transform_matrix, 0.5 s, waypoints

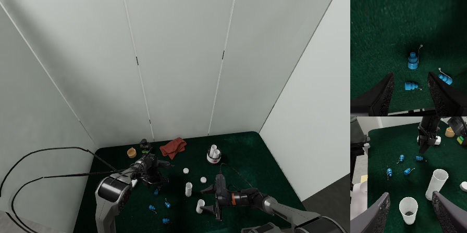R 158 -91 160, 20 85 -49, 97 -23 -1, 63. L 276 151 70, -19 5 -98, -25 -97 0, 50. Camera -80 37 975, 70 -4 -71, -8 -100 -3
right matrix: 0.124 0.973 0.197 0.158 0.474 -0.232 0.850 -0.091 0.872 -0.012 -0.489 0.160; gripper: 0.063
left matrix: 0.951 -0.247 -0.187 0.276 -0.242 -0.969 0.051 0.151 -0.194 -0.004 -0.981 0.070; gripper: 0.050

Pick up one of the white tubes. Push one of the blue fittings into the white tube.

right matrix: 0.088 0.987 0.132 0.158 0.500 -0.159 0.852 -0.089 0.862 -0.009 -0.507 0.152; gripper: 0.062
left matrix: 0.951 -0.245 -0.187 0.276 -0.240 -0.969 0.050 0.150 -0.194 -0.003 -0.981 0.070
